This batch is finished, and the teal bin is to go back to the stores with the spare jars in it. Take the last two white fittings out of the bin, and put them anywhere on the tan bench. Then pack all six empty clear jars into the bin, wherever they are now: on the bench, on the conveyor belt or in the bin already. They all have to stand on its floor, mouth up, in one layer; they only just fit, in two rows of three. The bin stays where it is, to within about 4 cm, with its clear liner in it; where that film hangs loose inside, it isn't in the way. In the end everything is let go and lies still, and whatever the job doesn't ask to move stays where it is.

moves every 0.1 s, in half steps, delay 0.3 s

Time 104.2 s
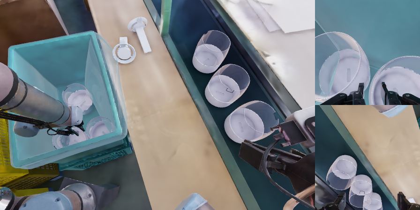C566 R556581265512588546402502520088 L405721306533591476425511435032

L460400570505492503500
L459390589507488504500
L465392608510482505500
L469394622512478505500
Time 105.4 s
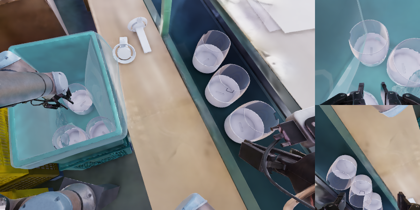C566 R556581265512588546402502520088 L396693334532594489435513425032

L499498504
hold
hold
hold
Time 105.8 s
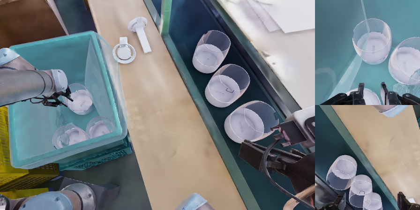C566 R556581265512588546402502520088 L396692336532594490436514424032

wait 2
L498510523498498501500
L497534584500488506500
L498570663499478511500
L504606726500468515500
L505592694501472512500
L510606697501470512500
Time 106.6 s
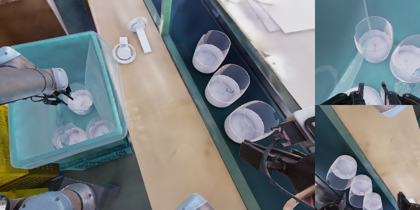C566 R556581265512588546402502520088 L396693340531595491437513423032

L512592657503476510500
L510570612502482508500
L508546571501488504500
L505528538501494502500
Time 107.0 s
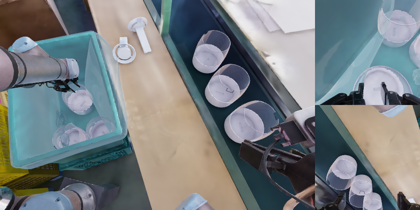C566 R556581265512588546402502520088 L396704365526596495446510416032

L503514518
L500508508
L501504504
L500504500
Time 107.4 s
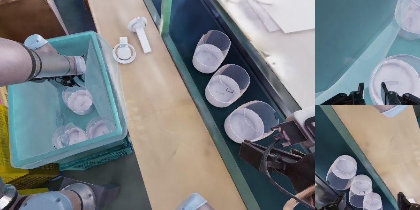C566 R556581265512588546402502520088 L397710375524597497451510414032

hold
hold
hold
hold
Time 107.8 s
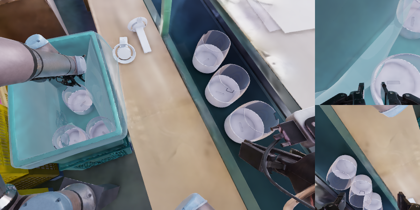C566 R556581265512588546402502520088 L397711376524597497451510413032

hold
L502520499
L508562498
L510584499
L510574499
L508554498
L504530499
L502516501
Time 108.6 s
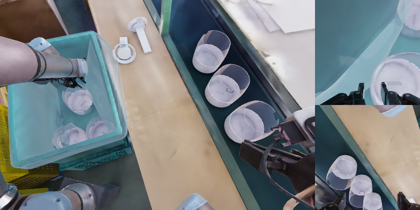C566 R556581265512588546402502520088 L398717376524597497451510413032

L502508501
L501504502
hold
hold
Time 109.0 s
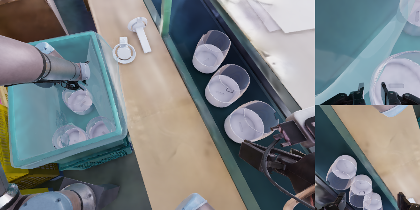C566 R556581265512588546402502520088 L398722376524597497451510413032

hold
hold
L500498500500500500468
L499498498500500500468
L499498498500500500468
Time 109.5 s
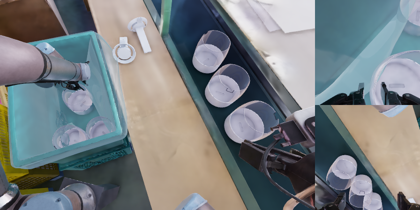C566 R556581265512588546402502520088 L399722376524597497451510413032

hold
L499498498500500500482
hold
L500498500500500500495
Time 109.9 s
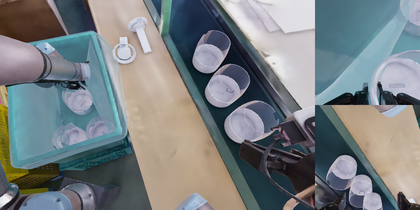C566 R556581265512588546402502520088 L399722376524597497451510413011

L500498500500500500495
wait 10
L500498500
L500494500
L500484500
L500476500
L500478500
L500484500
L500490500
L500494500
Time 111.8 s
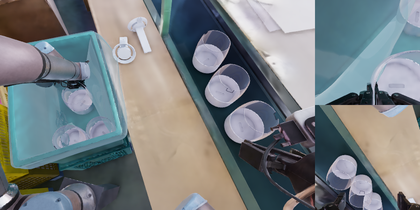C566 R556581265512588546402502520088 L399720376524597497451510413004

hold
hold
hold
hold
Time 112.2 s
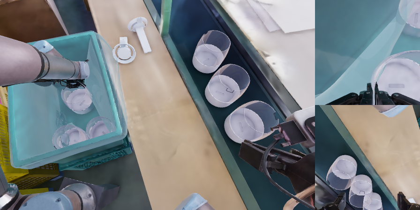C566 R556581265512588546402502520088 L399719376525597497451510413004

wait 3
L485504469500506500495
L451510404501518502495
L424512339499532502495
L419512322499536502495
L437510354499530502495
L459506402500520500495
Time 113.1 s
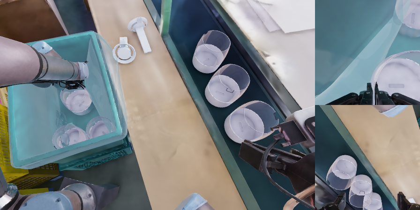C566 R556581265512588546402502520088 L397719372524597496449510415004

L478504446500512500495
L488502474
L493500490
L496500495
